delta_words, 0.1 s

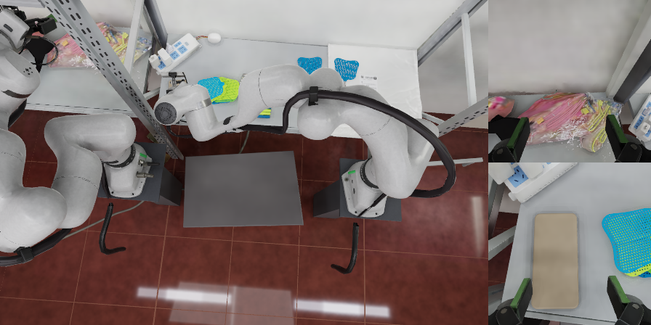R -238 1186 547, -4 84 53, 100 0 7, 90. L -628 870 678, 7 55 84, 100 -1 -8, 91. Camera 1257, 1 97 23, 100 -1 0

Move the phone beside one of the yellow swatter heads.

R left 13 up 1 away 4 tipaway 2 cw 1
